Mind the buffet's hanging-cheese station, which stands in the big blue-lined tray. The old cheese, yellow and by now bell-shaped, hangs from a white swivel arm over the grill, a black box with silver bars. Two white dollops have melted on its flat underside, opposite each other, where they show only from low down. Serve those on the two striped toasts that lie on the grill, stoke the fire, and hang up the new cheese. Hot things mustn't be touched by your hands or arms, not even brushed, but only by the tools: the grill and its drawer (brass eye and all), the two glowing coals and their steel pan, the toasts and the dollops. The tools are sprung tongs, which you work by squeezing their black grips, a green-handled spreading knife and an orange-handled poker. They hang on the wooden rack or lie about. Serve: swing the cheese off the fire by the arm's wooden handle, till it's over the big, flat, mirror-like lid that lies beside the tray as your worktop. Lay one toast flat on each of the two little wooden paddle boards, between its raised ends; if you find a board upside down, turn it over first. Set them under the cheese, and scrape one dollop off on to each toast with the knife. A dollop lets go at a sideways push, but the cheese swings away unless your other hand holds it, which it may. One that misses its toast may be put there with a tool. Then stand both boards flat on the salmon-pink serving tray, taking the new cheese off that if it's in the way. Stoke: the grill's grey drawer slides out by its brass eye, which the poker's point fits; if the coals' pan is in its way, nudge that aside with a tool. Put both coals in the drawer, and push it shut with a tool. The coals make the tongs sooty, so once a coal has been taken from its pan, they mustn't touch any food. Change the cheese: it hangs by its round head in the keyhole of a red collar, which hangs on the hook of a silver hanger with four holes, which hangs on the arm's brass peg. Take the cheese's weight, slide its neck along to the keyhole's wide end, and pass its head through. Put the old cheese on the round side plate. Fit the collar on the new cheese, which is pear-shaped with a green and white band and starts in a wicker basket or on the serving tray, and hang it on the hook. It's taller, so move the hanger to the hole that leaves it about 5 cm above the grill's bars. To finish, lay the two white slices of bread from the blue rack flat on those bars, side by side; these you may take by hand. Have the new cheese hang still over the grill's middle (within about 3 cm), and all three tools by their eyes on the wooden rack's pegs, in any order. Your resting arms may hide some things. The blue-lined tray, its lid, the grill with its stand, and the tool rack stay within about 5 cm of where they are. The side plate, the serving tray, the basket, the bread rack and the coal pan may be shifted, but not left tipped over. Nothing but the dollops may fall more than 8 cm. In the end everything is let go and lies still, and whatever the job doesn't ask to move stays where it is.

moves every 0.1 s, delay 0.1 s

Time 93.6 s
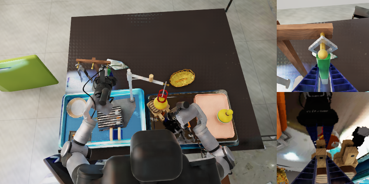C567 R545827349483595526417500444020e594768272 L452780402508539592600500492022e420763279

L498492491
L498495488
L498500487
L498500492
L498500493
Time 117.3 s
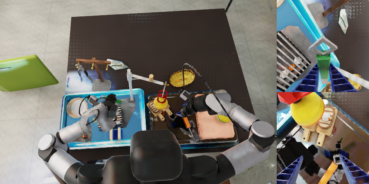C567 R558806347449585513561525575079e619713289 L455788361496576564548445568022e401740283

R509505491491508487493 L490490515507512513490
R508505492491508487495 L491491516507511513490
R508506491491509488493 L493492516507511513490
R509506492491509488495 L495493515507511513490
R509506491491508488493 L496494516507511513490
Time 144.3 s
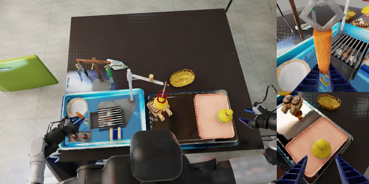C567 R637780333447571546565500576062e627696266 L413802337562534571576500434020e390743233

L493500500
L493500501
L493500501
L493499500
L495499500
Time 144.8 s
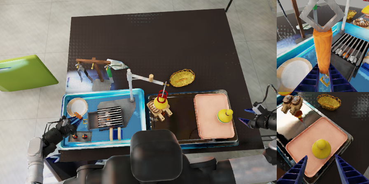C567 R637780333447571546565500576062e627696266 L410802336562534571576500434020e390743234

L497500501
hold
hold
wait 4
R495509504 L503491501
R490517508 L506483501
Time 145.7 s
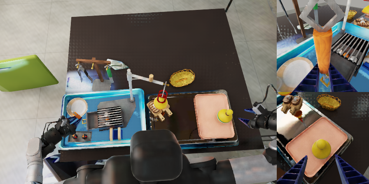C567 R638781333447571546566499576062e627697266 L410801337561534571576500435020e389742234

R483522511 L506474500
R482523513 L503471498
R484520512 L501472499
R487516509 L501475499
R490513508 L502486499
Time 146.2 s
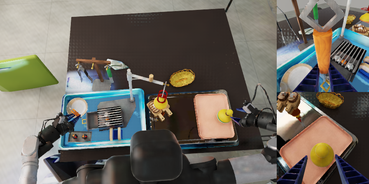C567 R631792338447571546565500576062e627702268 L411787337561534571576500435020e387735231

R491512508 L502496499
R491511508 L501500498
R492511508
R494506505501500501460
R497501503501500501460
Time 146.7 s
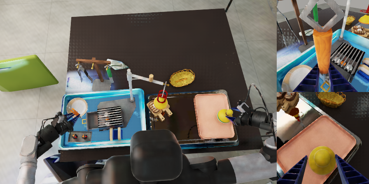C567 R627797341446571546565500576048e627705269 L411786337561534571576501435020e386732230

R500499501500500500460
R500500501500500500466
R499500501500500500465
R499500501500500500465
R499493501
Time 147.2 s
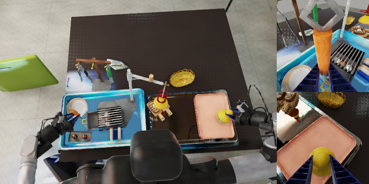C567 R627797341447571546566500575036e627705269 L411786337562534571576500435020e386732230

R499487500
R500485501
R498490503
R498491503
R498491503
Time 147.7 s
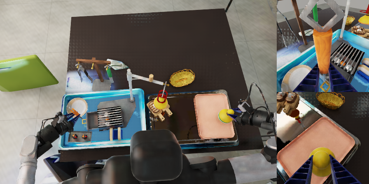C567 R627793340447571546566500575036e627702268 L411786337562534571576500435020e386732230

R499490503
R498491503
R498491503
R498491503
R498492502
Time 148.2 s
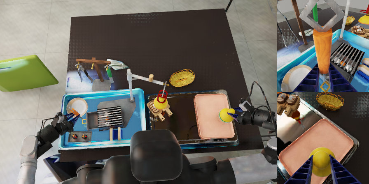C567 R627790341447571546566500575036e627700268 L411786337562534571576500435020e386732230

R498494502
R498496502
R498497503
R499497503
R499497503
R498497502
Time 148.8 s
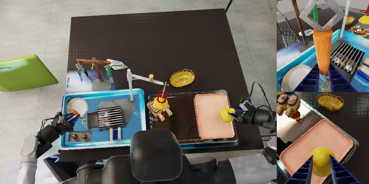C567 R628789340447571546566500575036e627699267 L411786337562534571576500435020e386732230

R498498502
R499498503
R499498503
R498498502
R498498502
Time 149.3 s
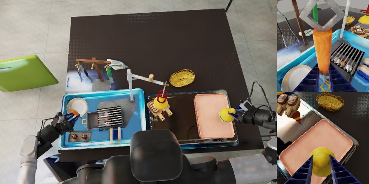C567 R627789340447571546566500575036e627699267 L411786337562534571576500435020e386732230

R498498502
R498498502
R498498503
R499497503
R499497502
R498498502
R498498502
R499498502
R499498502
R499498502
R499498502
R499498502
R499498502
R499498502
R499498502
R499499501
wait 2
R488498502500498500490 L504500511501497500490
R475497503500495500490 L507500522501493500490
R466497505500493500490 L512499528501492499490
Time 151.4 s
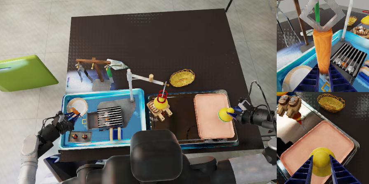C567 R622789341445571544563500578036e627698267 L412786341557534575579500439020e386733231

R465497505500493500490 L513499530500491500490
R464496505501493500490 L513498531500491500490
R465496504501493500490 L514498531501491500490
R464497504500494501490 L514499531501491500490
R464497504500494500490 L514498530500492500490
